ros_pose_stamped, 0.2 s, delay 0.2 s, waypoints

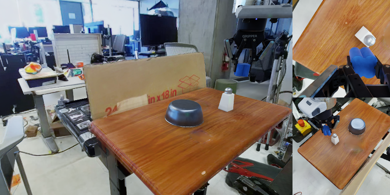R 538 -168 140, 2 1 -100, 77 63 2, 38. Camera 265 417 245, 76 -56 -34, -59 -81 0
pose: {position: {x: 0.5377, y: -0.1679, z: 0.1400}, orientation: {x: 0.427, y: 0.904, z: 0.009, w: 0.009}}
gripper: {position: 0.0377}

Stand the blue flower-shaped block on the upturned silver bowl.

pose: {position: {x: 0.5494, y: -0.1130, z: 0.1376}, orientation: {x: 0.393, y: 0.920, z: -0.002, w: 0.001}}
gripper: {position: 0.0002}
